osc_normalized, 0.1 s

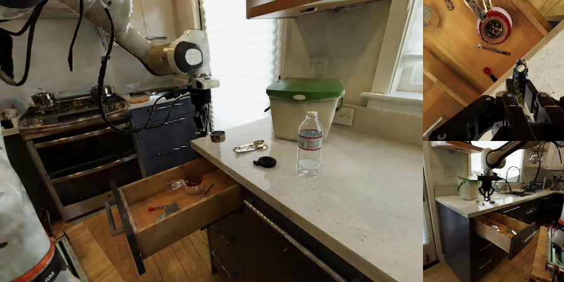R 575 58 94, -4 -1 -100, 87 48 -4, 17. Camera 77 -487 380, 64 65 -40, 69 -72 -8

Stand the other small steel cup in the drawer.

[-0.075, -0.016, -0.043, 0.004, -0.005, -0.002, 1.00]
